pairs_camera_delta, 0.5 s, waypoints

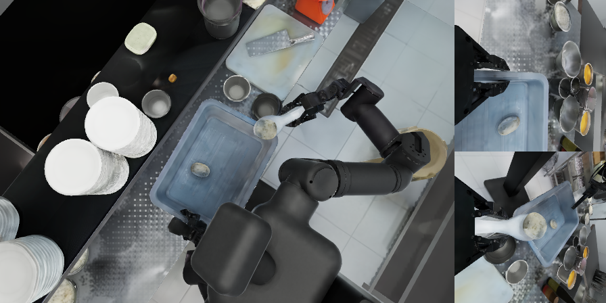R 245 -135 1111, -57 34 75, -43 -90 8, 45. L -191 272 1116, -51 -16 85, 48 -87 12, 30. Camera 1260, 0 -14 -99

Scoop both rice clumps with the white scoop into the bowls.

R: position x=+72 y=-59 z=+32 rotation rx=+0.8 ry=+4.7 rz=+17.3 grip=-45 | L: position x=+0 y=+0 z=+0 grip=-30
